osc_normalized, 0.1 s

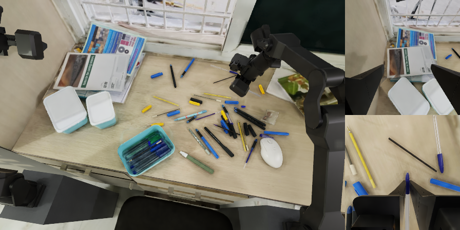R 510 -246 24, 15 24 -96, 90 -44 3, 5. L 355 399 276, 74 2 -67, 0 -100 -2, 86. Camera 15 -43 600, 48 6 -88, 13 -99 0

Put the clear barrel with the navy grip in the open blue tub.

[0.004, 0.001, 0.038, 0.000, 0.000, 0.000, 1.00, 0.000, 0.000, 0.000, 0.000, 0.000, 0.000, -1.00]
